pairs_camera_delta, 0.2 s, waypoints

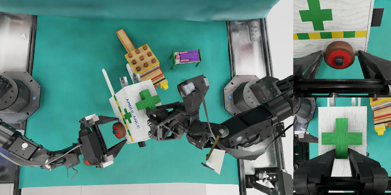R 19 39 550, -65 -22 73, 76 -27 59, 22. L -87 105 621, 76 -26 59, 36 93 -5, 65. Camera 826, 5 -18 -98

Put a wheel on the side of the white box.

R: rotation rx=-0.1 ry=+0.1 rz=+0.0 grip=-22 | L: position x=-5 y=+0 z=-3 grip=+1
